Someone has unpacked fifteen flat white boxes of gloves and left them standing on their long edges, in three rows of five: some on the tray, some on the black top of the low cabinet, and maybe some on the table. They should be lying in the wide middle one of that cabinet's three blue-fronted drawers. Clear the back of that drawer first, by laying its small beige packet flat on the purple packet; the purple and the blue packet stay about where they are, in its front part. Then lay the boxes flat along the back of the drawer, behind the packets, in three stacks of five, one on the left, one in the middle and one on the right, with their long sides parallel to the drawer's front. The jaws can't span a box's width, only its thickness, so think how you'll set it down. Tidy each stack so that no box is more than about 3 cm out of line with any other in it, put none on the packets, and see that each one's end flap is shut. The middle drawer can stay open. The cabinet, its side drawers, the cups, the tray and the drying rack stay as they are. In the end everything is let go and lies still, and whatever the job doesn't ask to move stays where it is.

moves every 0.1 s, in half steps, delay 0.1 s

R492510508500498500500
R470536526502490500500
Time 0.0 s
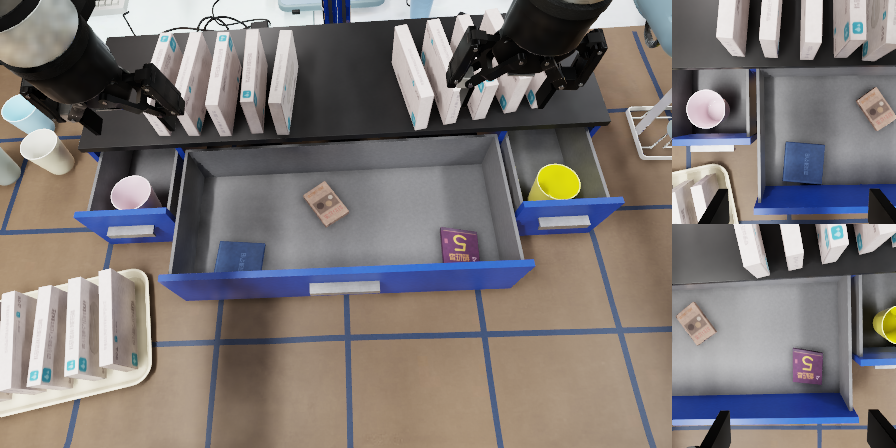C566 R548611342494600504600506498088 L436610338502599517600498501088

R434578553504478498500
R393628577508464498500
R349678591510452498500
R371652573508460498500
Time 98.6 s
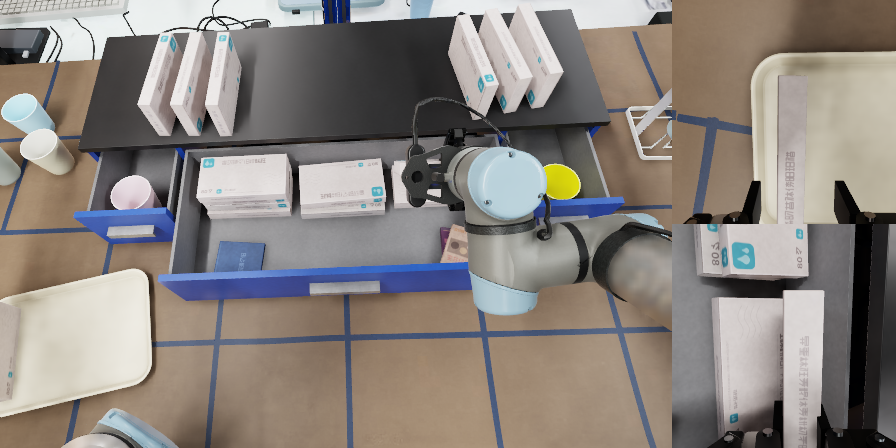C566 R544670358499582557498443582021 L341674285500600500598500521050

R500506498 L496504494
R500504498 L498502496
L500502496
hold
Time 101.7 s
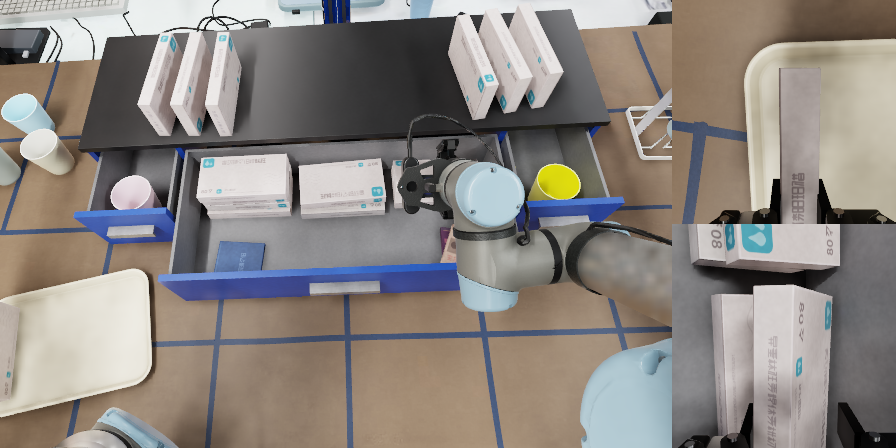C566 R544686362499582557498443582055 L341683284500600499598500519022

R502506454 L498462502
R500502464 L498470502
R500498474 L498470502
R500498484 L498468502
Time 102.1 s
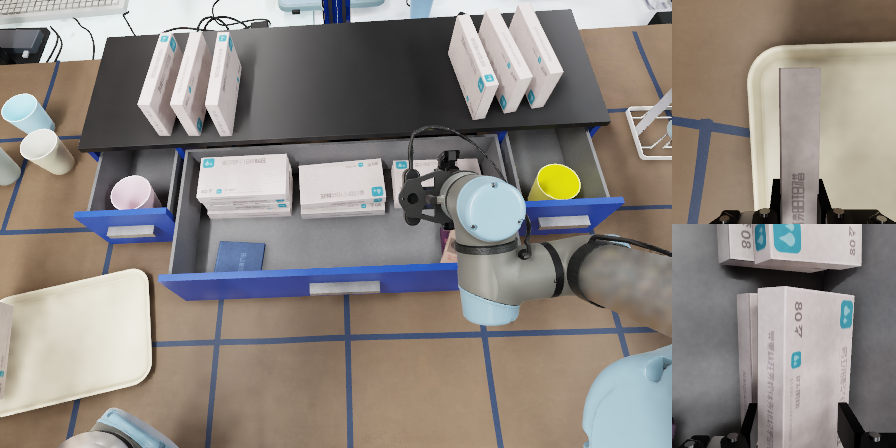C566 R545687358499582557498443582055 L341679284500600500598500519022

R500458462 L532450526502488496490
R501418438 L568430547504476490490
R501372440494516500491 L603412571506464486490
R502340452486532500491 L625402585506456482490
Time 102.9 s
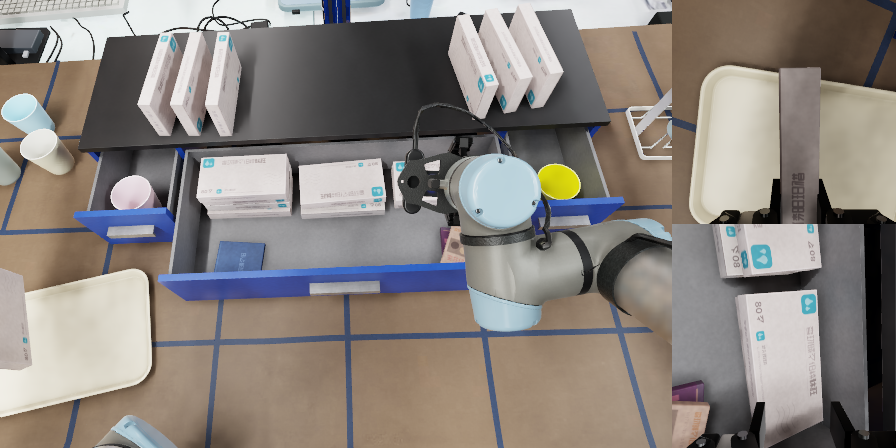C566 R545666350506585552510448585046 L357664295509600503592491539022

R512382532482544504500 L601424567508464486490
R521394570482546504500 L607420571508462486490
R529404598480548506500 L611416575510460486490
R535404624478554508500 L623408583512456484490
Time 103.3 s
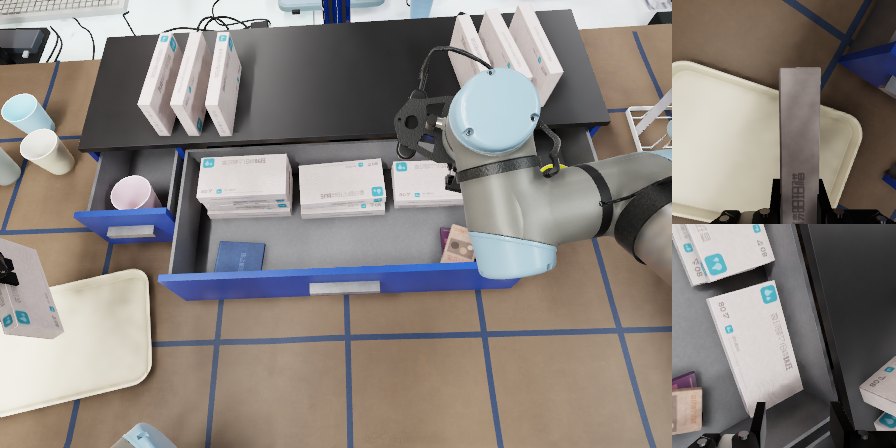C566 R546651354513589543527455585045 L371654304514599509583483553022

R531426604482544506500 L599424567510466488490
R533422614482548508500 L607420571510464488490
R535418620482550510500 L613416575512462488490
R537410636482556512500 L625406583514456486490
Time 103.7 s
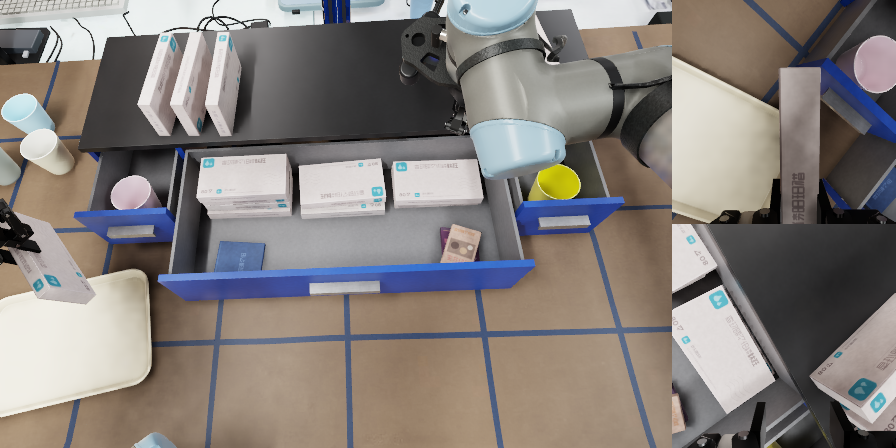C566 R550641368518593533546463581045 L384645312517597515572477565022

R531428608486544510500 L601424567512464490490
R531424614484546512500 L607420571514462490490
R533422620484548514500 L613416575514460490490
R535412636482554516500 L625406583516456488490
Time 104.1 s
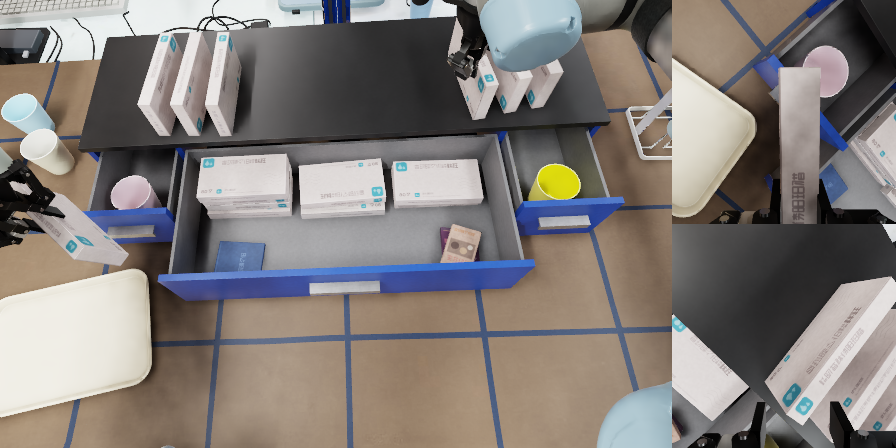C566 R554631383519596522563470572045 L397635321519595523560470575022

R529430608486544514500 L601424567514466490490
R521454574490534510500 L580450553512472492490
R512480540494526508500 L558480539508480494490
R506498518496518506500 L546502534508484496490
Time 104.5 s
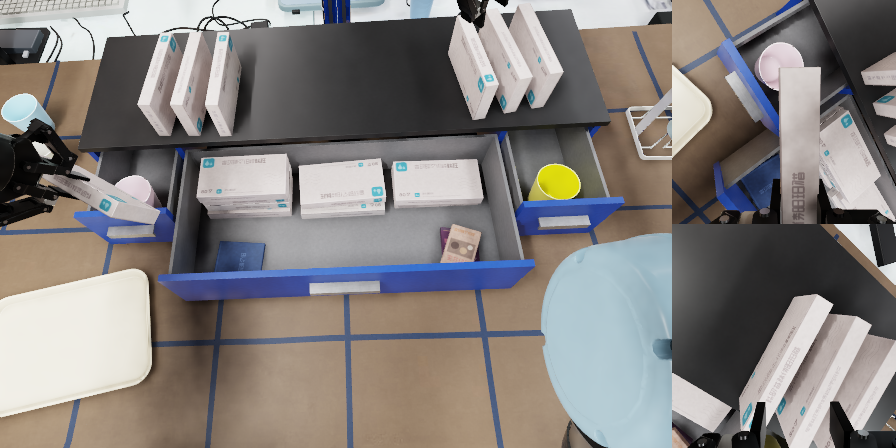C566 R557622397517598513577478560045 L409626329518593531546464581022

R504508508496516504500 L540514530506486498490
R502512504496514504500 L538522526506486498490
R502514502496514504500 L536526526506486498490
R500516500496514504500 L536526526506486498490
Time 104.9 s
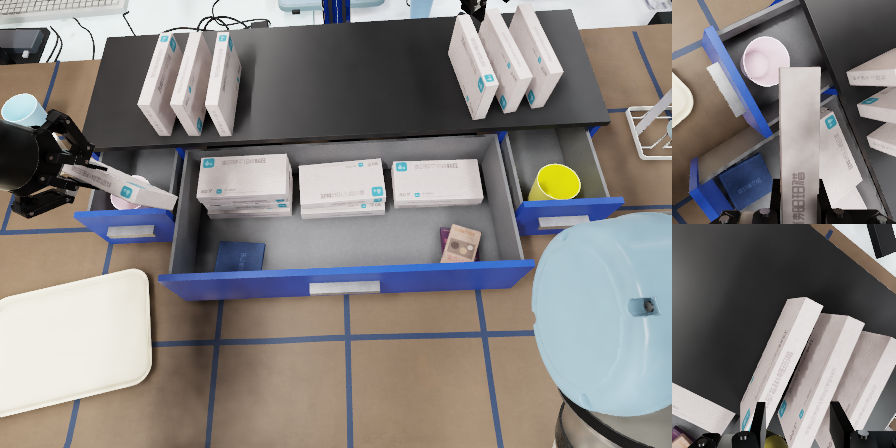C566 R558622399516598511581481555045 L414627333517592535540461583022

R500514500496512504500 L534526524504488498490
R500514500496512504500 L534526524504488498490
R500514500496512504500 L534526522504488498490
R500516500498514504500 L534526524506488498490
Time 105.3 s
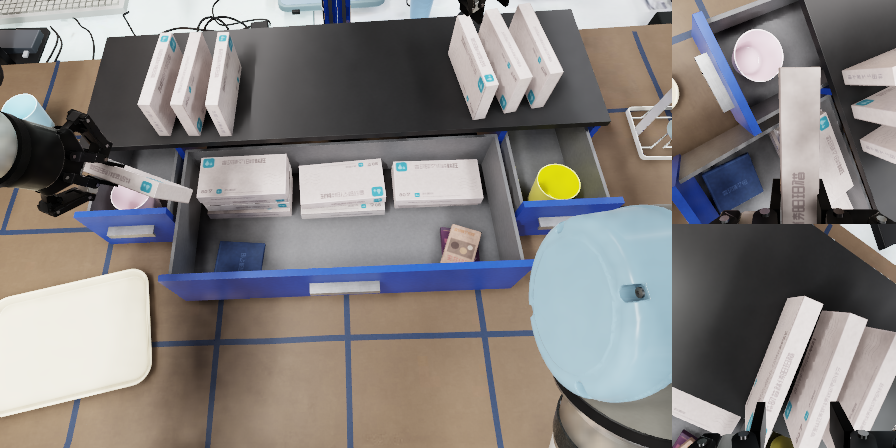C566 R558624399515599508584483551045 L418630335516591538535459584022

R500516500498514506500 L536526524506486498490
R500516500498514506500 L536528524506486498490
R500516500496514506500 L536528524506486498490
R500518498496512504500 L536528524506486498490
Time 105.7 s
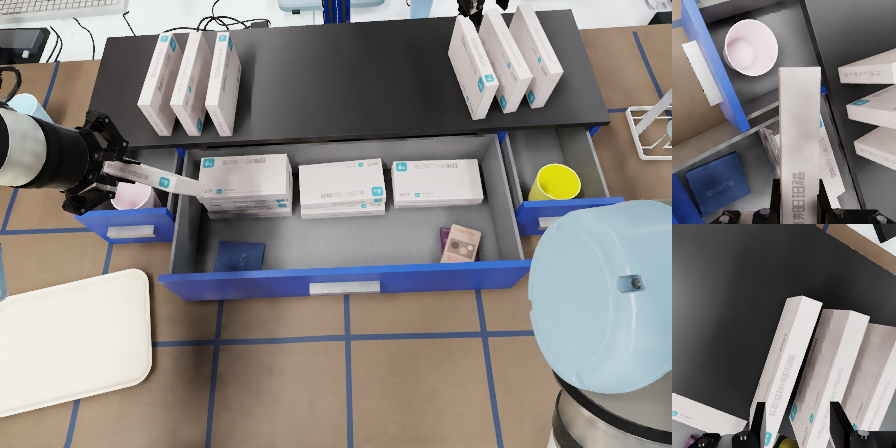C566 R558626399513599507587485546045 L422633338515590541530456585022

R500516498496512504500 L534526524506488498490
R500514500498512504500 L534526524506488498490
R500514500498512504500 L534526524506488498490
R500514500498512504500 L534526524506488498490
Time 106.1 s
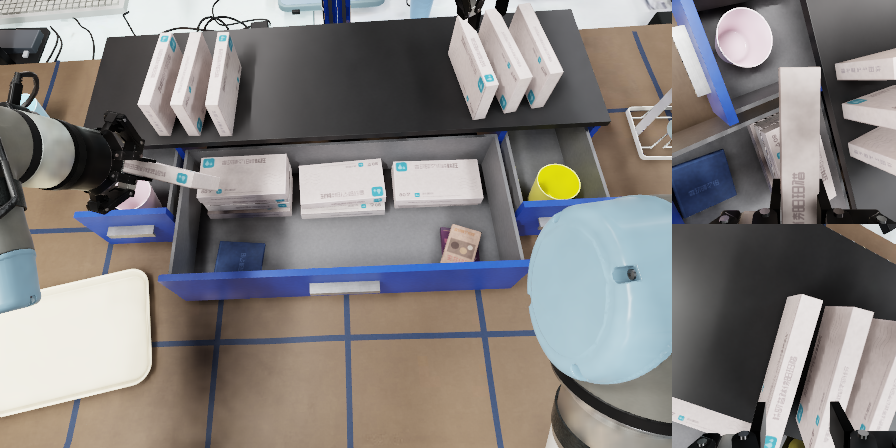C566 R558628399511599505590488542045 L426637341513589544525454585022

R500516500498514506500 L536526524506486498490
R500516500496514506500 L536526524506486498490
R500516500496514506500 L536528524506486500490
R500516500496514506500 L536528524506486500490
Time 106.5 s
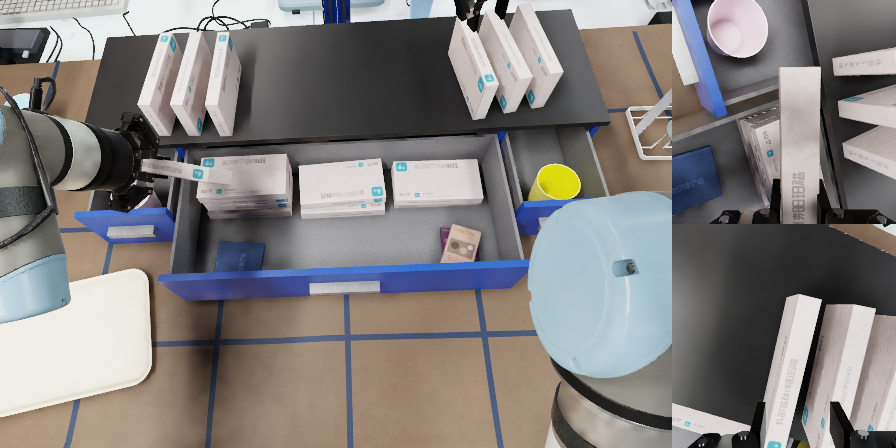C566 R558629400509599504592490537045 L430640344511588547520452585022

R500514500498512504500 L534526522504488500490
R500514500498512504500 L534526524504488500490
R500514500498512504500 L534526524504488498490
R500516500498512504500 L534526524506488498490
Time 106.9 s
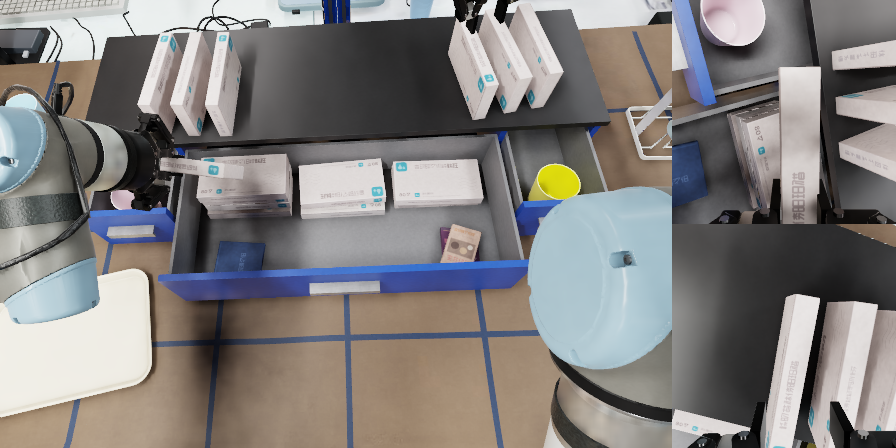C566 R558631400508600502594492532045 L434643346509587549516450585022

R500518500498512506500 L536528524506488498490
R500518500498512506500 L536528524506486500490
R500516500498512506500 L534526522506488500490
R500516500498512504500 L532524522506488500490
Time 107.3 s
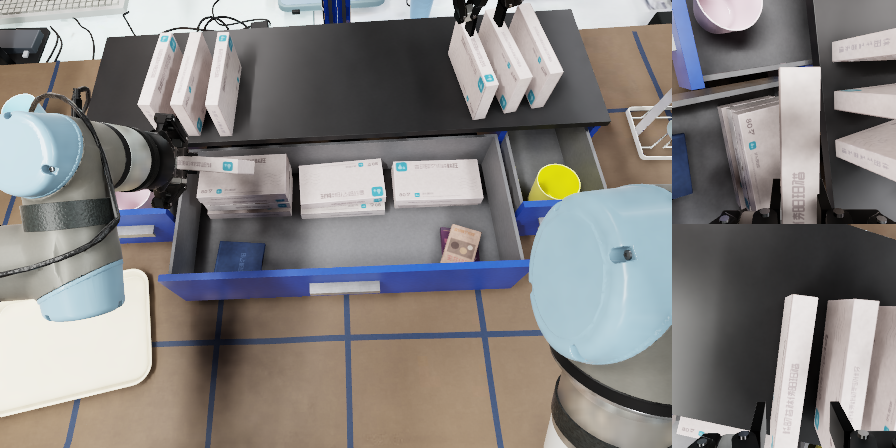C566 R558633400505600502596494528045 L438646349507585551511448585022

R500514500498512504500 L530522520506488500490
R500514500498510504500 L526520518504490500490
R500512498498510504500 L524518516504490500490
R500512498498508504500 L522516514504492500490
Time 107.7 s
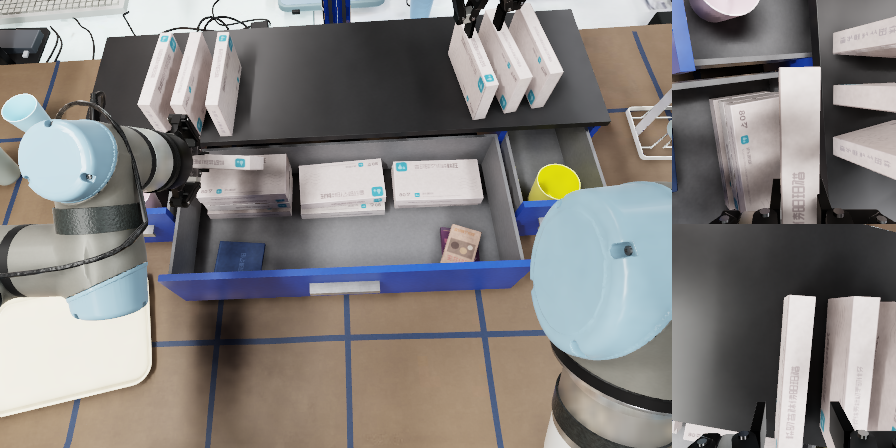C566 R558634400504600501597496523045 L442649351504584554507446584022

R500510498498508502500 L522514514504492500490
R500510500500506502500 L520512514504494500490
R500508500500506502500 L518512514504494500490
R500508500 L516510514
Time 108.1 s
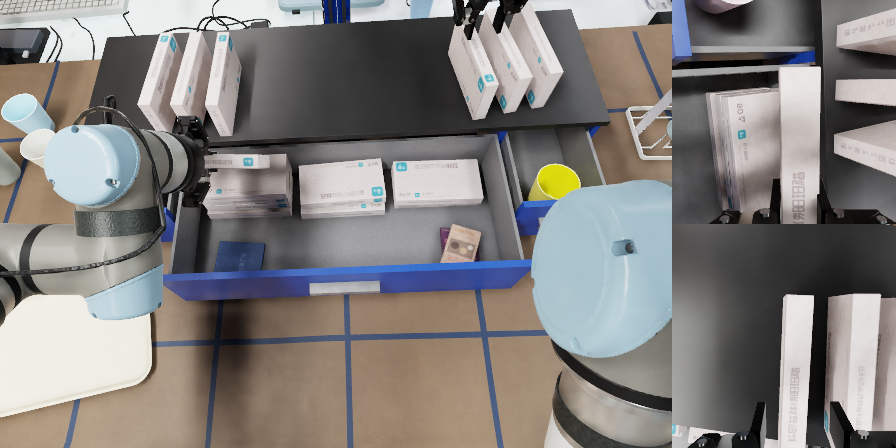C566 R558635400502600500598498520045 L444651352502584555504445584022

R500506500500506502500 L516508512
R500506498 L514508512502496500490
R500504498 L514506510
R500504498500504502500 L512506510502496500490
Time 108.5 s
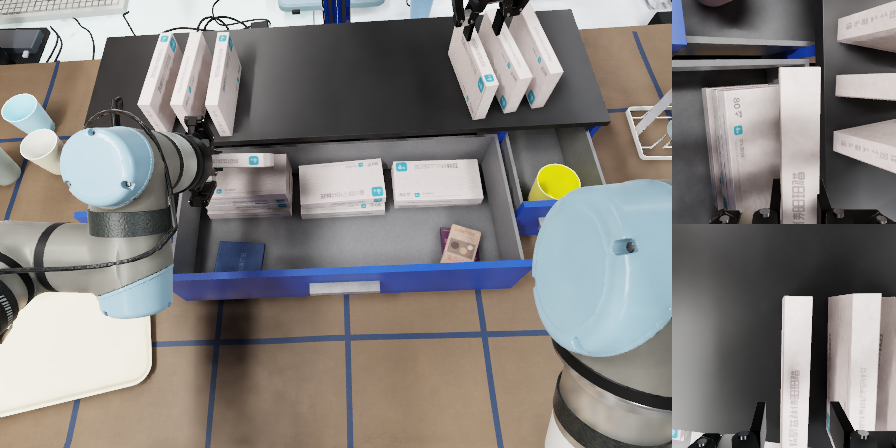C566 R558636400502600500598498518045 L445652354501583555503445583022

L510504508
L510504508
R500500498500504502500 L510504508502496500490
L508504506
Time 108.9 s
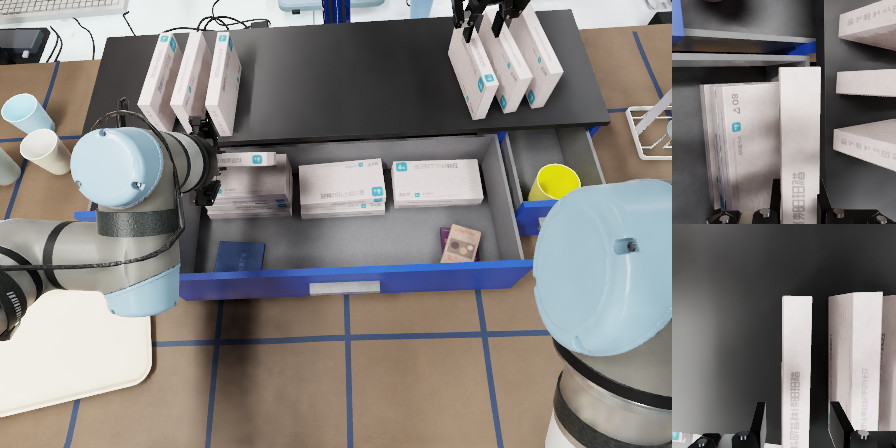C566 R558637400501600500599499517045 L447653354501583556501444583022

L508502506
R500500500 L508502506
R500502500 L508502506502498500490
R500502500498502500500 L508502508
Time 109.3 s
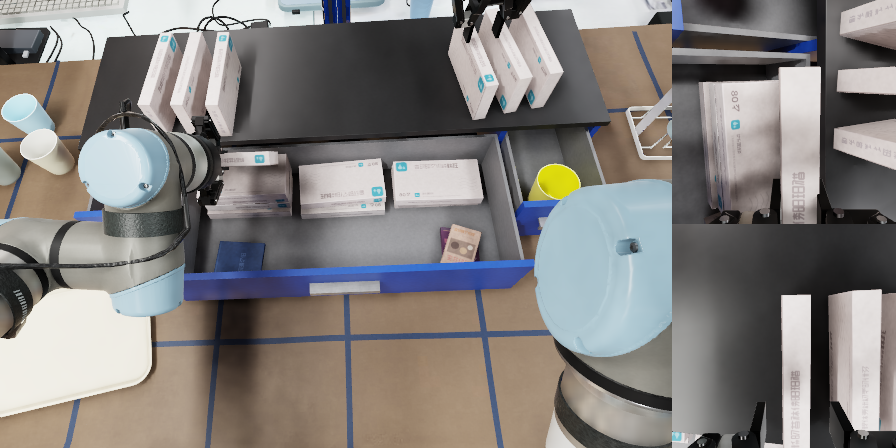C566 R558637400500600500599500515045 L447653355500583556500444583022

L508504508
R500502500 L508504508502498500490
R500504502500502500500 L508504506
R500506502 L508502506502496500490
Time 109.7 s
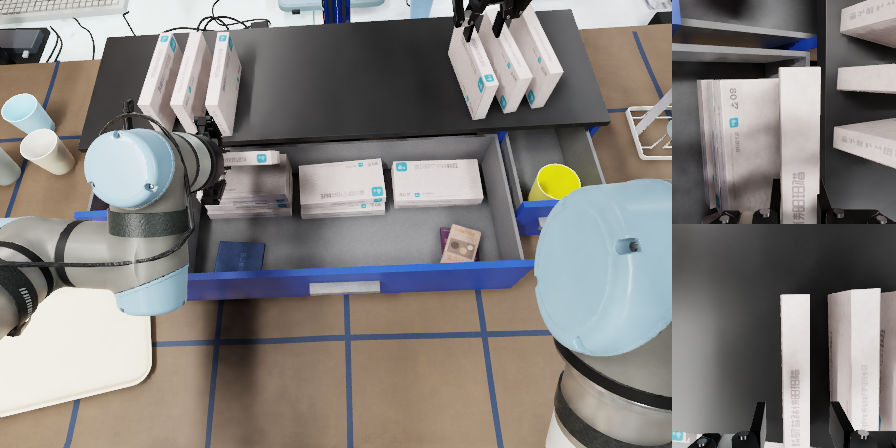C566 R558637400500600500599500515045 L448654355500583556500444583022

R500506502 L506500506
R500504500 L506500504
L504500504
L504500504
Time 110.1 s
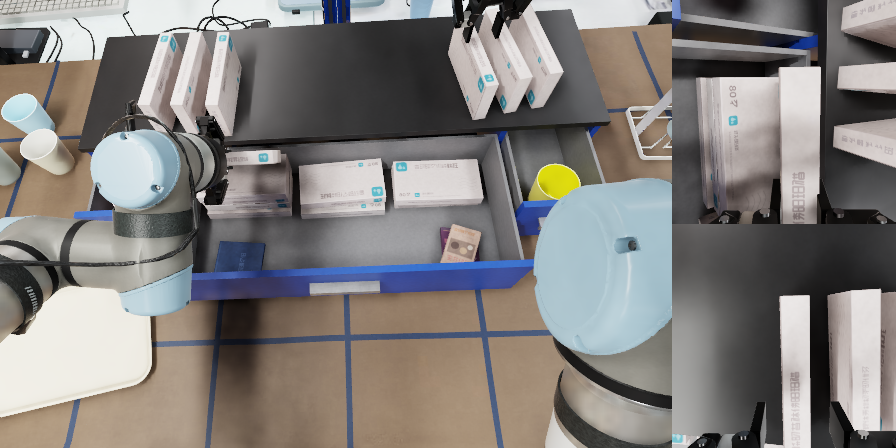C566 R558638400500600500599500514045 L449654356499582557499443582022

L502498502
hold
R500496500
R500496500
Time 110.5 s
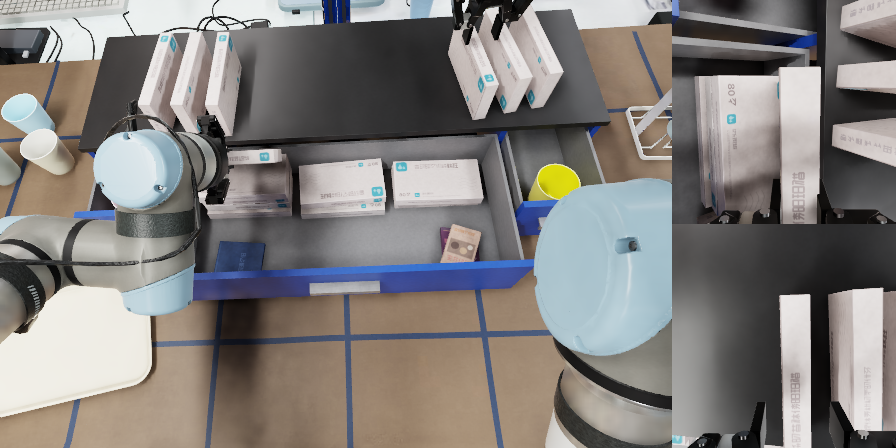C566 R558638400500600500599500514045 L449654356499582557498443582022

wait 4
R500512500 L500510506
R500524500 L500520514
R500536500 L500530520
R500544500 L500538524
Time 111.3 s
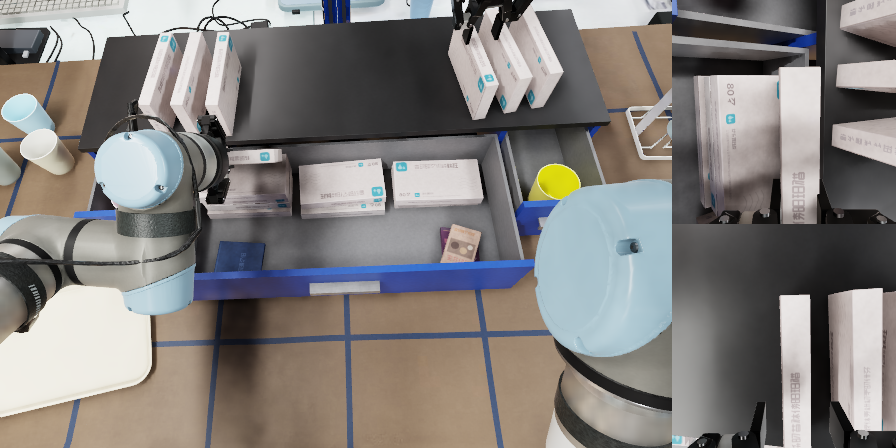C566 R558639400500600500599500514045 L449655357499582557499443582022

R500548500498498500500 L500540526
R500548500 L500542526
R500550500 L500532520
R502554500500498500500 L500522514
